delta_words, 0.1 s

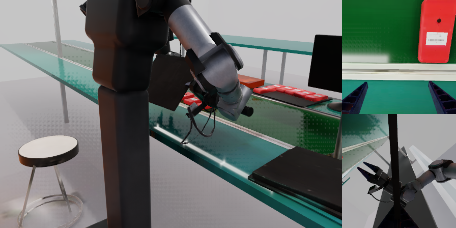R 68 297 1259, -59 3 81, -62 -66 -42, 4. L -24 373 1705, 17 98 13, 61 0 -79, 84. Camera 474, 0 32 95, 100 0 0

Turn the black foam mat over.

R left 2 near 1 tipnear 15 cw 1 tipleft 21 close 4 L right 26 up 3 away 11 cw 1 open 1
